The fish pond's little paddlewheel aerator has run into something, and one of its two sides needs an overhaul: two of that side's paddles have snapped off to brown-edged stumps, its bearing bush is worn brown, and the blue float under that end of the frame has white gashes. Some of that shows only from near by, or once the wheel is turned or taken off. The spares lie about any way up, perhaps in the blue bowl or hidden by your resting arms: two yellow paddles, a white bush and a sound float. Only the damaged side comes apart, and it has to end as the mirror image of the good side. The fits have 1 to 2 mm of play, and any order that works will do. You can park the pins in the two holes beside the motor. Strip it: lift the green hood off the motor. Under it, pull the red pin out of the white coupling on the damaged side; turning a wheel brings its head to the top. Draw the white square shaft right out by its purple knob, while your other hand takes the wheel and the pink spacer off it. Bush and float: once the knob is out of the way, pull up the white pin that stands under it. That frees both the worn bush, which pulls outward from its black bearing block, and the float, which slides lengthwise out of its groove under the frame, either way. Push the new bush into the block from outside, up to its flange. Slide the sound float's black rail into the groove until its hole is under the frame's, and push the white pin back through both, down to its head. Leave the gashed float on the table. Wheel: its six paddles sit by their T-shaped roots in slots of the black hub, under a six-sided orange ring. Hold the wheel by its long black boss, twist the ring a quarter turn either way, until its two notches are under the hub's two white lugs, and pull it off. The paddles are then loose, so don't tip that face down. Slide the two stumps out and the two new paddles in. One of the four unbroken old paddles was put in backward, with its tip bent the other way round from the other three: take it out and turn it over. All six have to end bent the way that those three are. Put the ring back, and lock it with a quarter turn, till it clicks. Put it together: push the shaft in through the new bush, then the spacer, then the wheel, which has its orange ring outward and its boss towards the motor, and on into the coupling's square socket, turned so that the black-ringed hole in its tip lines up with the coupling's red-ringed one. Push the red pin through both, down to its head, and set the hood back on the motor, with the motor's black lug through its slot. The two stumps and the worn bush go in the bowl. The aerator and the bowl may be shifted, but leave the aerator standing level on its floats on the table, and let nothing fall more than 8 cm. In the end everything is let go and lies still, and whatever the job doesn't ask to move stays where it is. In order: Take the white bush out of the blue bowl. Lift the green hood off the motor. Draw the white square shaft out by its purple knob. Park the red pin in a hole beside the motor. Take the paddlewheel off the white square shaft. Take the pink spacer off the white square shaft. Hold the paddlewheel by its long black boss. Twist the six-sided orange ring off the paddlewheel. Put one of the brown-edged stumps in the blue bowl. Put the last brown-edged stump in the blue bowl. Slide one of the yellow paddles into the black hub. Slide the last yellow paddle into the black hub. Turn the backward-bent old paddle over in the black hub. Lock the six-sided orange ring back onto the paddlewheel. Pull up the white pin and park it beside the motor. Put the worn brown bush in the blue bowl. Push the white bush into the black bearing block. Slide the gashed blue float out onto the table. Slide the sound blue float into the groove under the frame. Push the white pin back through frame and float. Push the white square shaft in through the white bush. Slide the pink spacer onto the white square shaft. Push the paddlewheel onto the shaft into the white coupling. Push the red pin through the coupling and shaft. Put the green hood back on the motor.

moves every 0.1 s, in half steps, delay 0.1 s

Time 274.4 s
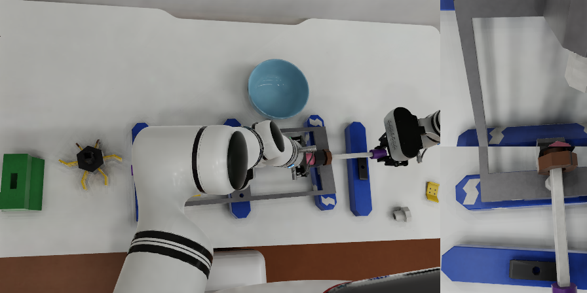C574 R634705295499600495491505599022e635576271 L587705290557582510491493599028e513593267

L500498500500500500484
L500498500500500500492
L500498502500500500492
L500500502500500500492
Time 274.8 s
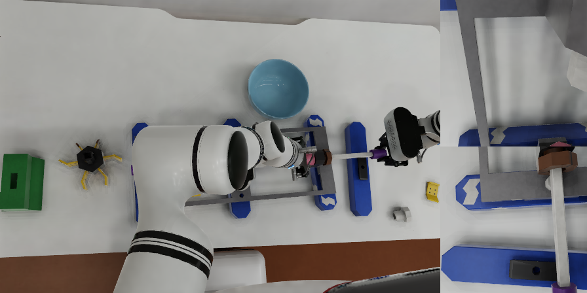C574 R634705295499600495491505599022e635576271 L587705290557582510492493599027e513593267

hold
hold
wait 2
R526500503
R554500505
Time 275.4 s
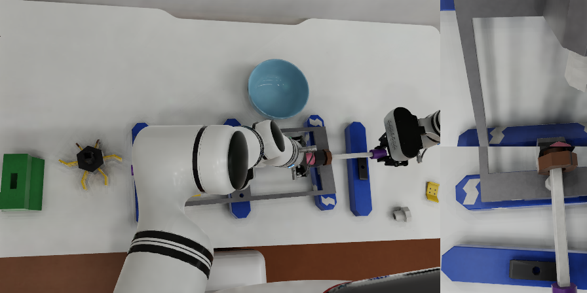C574 R634705296499600495490505599022e636577271 L587705290557582510492493599027e513592267

R572500501
R570500501
R568498501 L492472497
R568496501 L484446498
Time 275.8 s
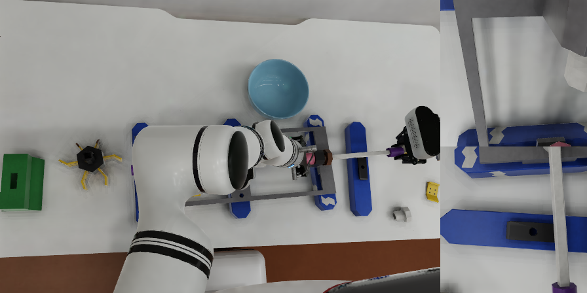C574 R647705297499600495489505599022e641580268 L586704290557582510492494599027e512591267

R543488494498516500490 L466442521500492500490
R515482487498528502490 L450454539500482502490
R501484492500518502490 L463474530500486502490
R502492496500518500490 L462484534500484502490
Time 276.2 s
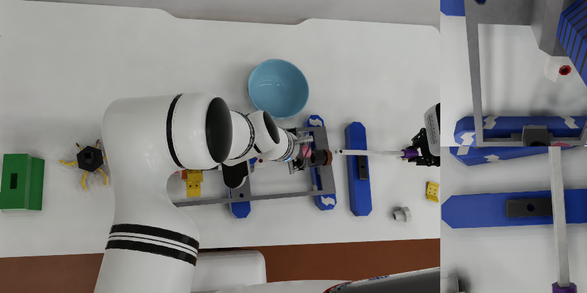C574 R653703295498600494500506600022e645581266 L580695293556582513485495599027e506582271

R499502494500524500490 L452490541498476502490
R497504494500524500490 L447492545500476504490
R499504492500524500490 L445492543498476504490
R499504490500526500490 L443490544498474502490
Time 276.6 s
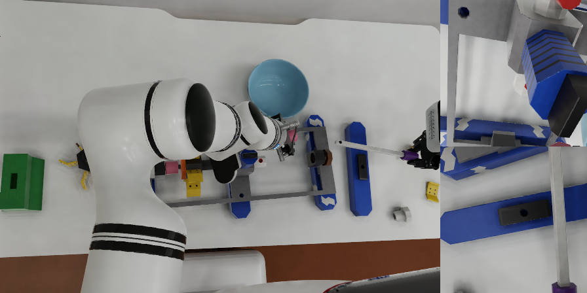C574 R653703293497600493517507598022e645580266 L571693301552583520469496595027e502578272

R499504490498524500490 L447492545500476502490
R501504488498526500490 L444496540498474502490
R497506488498528500490 L440498538498472502490
R497506488500524500490 L442500534498476502490
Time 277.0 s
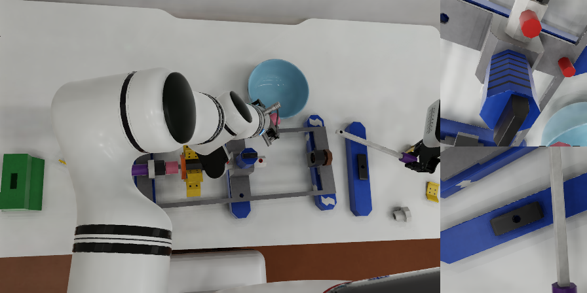C574 R652704291495600493535508593022e646579265 L561691309547584528452497588027e497576273

R499506492500524500490 L443504530498476502490
R501506488500528500490 L435510530500474502490
R501504490500524500490 L439510526500476502490
R499504488498524500490 L440514520498476500490
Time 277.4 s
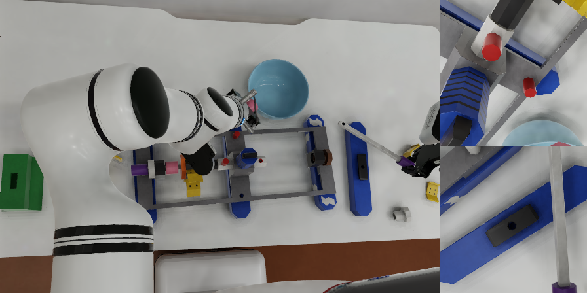C574 R651706288494600493551509585022e646579265 L549693316540585535437497578027e491577273

R499504490498528500490 L436518520500474498490
R497506490500524500490 L434522515500476500490
R499506490500524500490 L433526509500476500490
R501504488498526500490 L433526509502474498490
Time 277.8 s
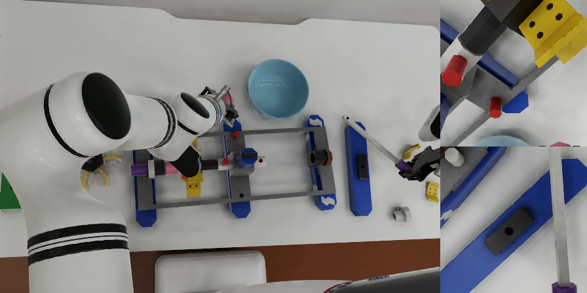C574 R650707286492599493566510575022e647578265 L537696319534584541425498566027e483581271

R501504490500526500490 L429532505500474498490
R499506490500526500490 L429534503500476498490
R501506488498526500490 L429534503502476498490
R499504490498526500490 L428536501502476500490
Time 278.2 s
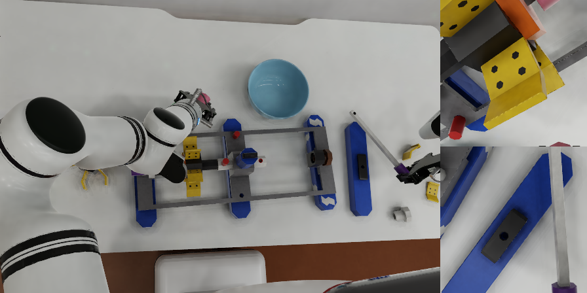C574 R649708283491599494578511561022e648578264 L524702321528583548414499552027e473590267

R497506490500526500490 L428538499502476498490
R499506488500524498490 L432536499502476498490
R501504488500526498490 L430540497500474498490e475540465
R499504490498530500490 L444546498500480498490
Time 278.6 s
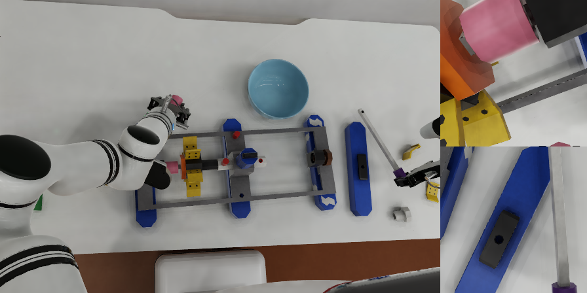C574 R649709280490599494588511545022e648578264 L510709322520582553407500536027e466599260

R499506492500532500490 L456552498500486500490
R501506490500522500490 L474540495500490500490
R497508486498526500490 L492526495
R499512486498536500490 L502522496
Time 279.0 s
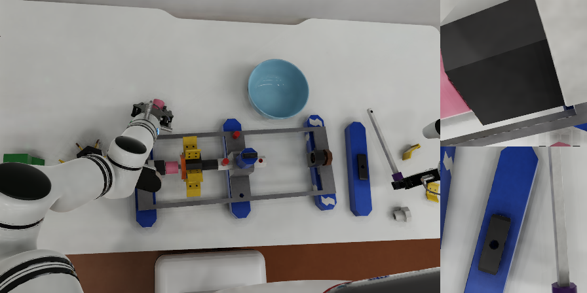C574 R648710278489599495595512527022e649578263 L502717322515582556403500526027e465606255

R499522488498526500490e509518491 L504514498
R499528492500512500490 L504504498
R501526494500504500490
R501522492500506500490
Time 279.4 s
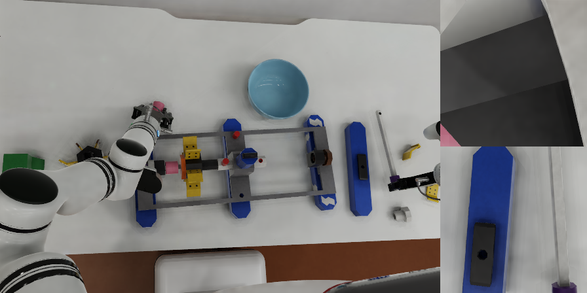C574 R647715277488599497598512512022e650581262 L502719322515582556403500526027e466608254

R498518498500506500490
R498514498
R500514500
R500514498
